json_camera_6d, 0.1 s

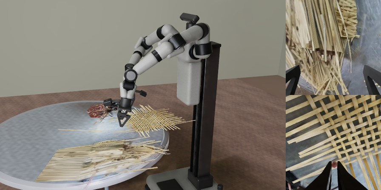R -85 75 2078, 0 94 33, 2 33 -94, 8. L -109 135 1631, -20 93 32, -6 -33 94, 89. Camera 847, 0 -94 -34
{"right": {"position": [-0.085, 0.075, 2.078], "rotation": [1.000, -0.004, 0.024, 0.024, 0.333, -0.943], "gripper": 0.008}, "left": {"position": [-0.109, 0.135, 1.631], "rotation": [-0.978, -0.170, -0.120, -0.057, -0.333, 0.941], "gripper": 0.089}}

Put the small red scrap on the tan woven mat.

{"right": {"position": [-0.058, 0.083, 2.064], "rotation": [0.999, -0.012, 0.039, 0.041, 0.339, -0.940], "gripper": 0.005}, "left": {"position": [-0.109, 0.135, 1.630], "rotation": [-0.978, -0.171, -0.119, -0.057, -0.332, 0.942], "gripper": 0.090}}
